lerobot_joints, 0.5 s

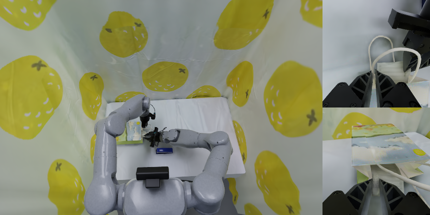R joints -27 -60 -24 -83 62 -10 8, 386 96 59, 22 84 -49, 97 -26 0, 8. L joints -4 -86 55 -52 -61 19 -61, 463 87 84, -18 0 -98, -98 10 18, 3. Camera -15 -39 1239, 47 1 -88, -3 -100 -2
{"right_j1.pos": -26.9, "right_j2.pos": -59.6, "right_j3.pos": -24.5, "right_j4.pos": -82.5, "right_j5.pos": 62.3, "right_j6.pos": -9.7, "right_j7.pos": 7.9, "right_grip.pos": 10, "left_j1.pos": -4.3, "left_j2.pos": -86.3, "left_j3.pos": 55.4, "left_j4.pos": -51.8, "left_j5.pos": -61.4, "left_j6.pos": 18.8, "left_j7.pos": -60.6, "left_grip.pos": 4}

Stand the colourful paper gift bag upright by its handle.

{"right_j1.pos": -28.0, "right_j2.pos": -62.0, "right_j3.pos": -24.0, "right_j4.pos": -81.0, "right_j5.pos": 62.7, "right_j6.pos": -9.3, "right_j7.pos": 6.2, "right_grip.pos": 0, "left_j1.pos": -4.3, "left_j2.pos": -86.3, "left_j3.pos": 55.4, "left_j4.pos": -51.8, "left_j5.pos": -61.4, "left_j6.pos": 18.8, "left_j7.pos": -60.6, "left_grip.pos": 0}
